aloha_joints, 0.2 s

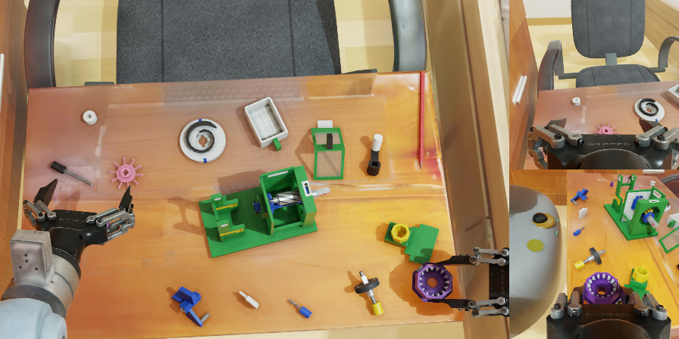R joints -81 39 23 83 6 25 -58, 253 -280 58, 15 74 -66, 99 -13 8, 50. L joints 88 -81 -31 -114 -6 30 6, 408 210 131, 79 -13 -60, -15 -99 2, 104. Camera 102 -2 1099, 31 -2 -95, -5 -100 0
[1.529, -1.406, -0.541, -1.994, -0.111, 0.519, 0.103, 1.00, -1.417, 0.676, 0.408, 1.441, 0.109, 0.444, -1.012, 0.48]

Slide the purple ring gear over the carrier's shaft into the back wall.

[1.529, -1.406, -0.541, -1.994, -0.111, 0.519, 0.103, 1.00, -1.540, 0.670, 0.467, 1.578, -0.055, 0.440, -0.842, 0.37]
